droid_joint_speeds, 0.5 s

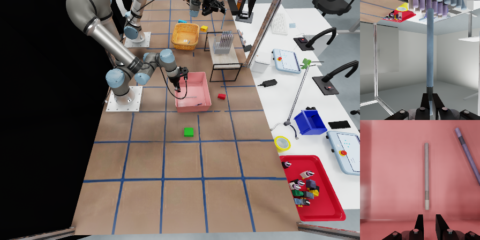R joints 69 -97 141 -147 -85 -22, 412 -362 96, 21 1 -98, 3 -100 0, 17. L joints -88 -120 -93 24 36 -173, 726 49 423, 61 -78 -9, 79 62 0, 7. Camera 420 -1111 979, 0 49 -87, 100 -1 -1

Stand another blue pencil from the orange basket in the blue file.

[0.01, 0.16, 0.03, -0.19, 0.00, 0.01, 0.80, 0.00, -0.10, -0.05, 0.16, 0.00, 0.00, 1.00]
